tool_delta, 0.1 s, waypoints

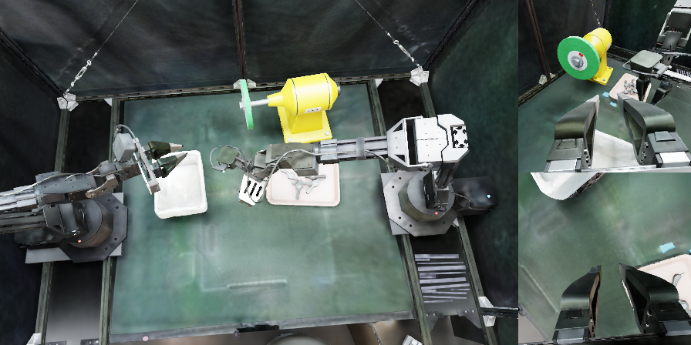R -41 941 264, -30 95 -8, 36 20 91, 25. L -205 814 335, 87 19 45, 49 -20 -85, 24. Camera 1044, -1 95 32, 100 1 0

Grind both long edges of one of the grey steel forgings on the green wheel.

R487522485499501498500 L507499510503496492499
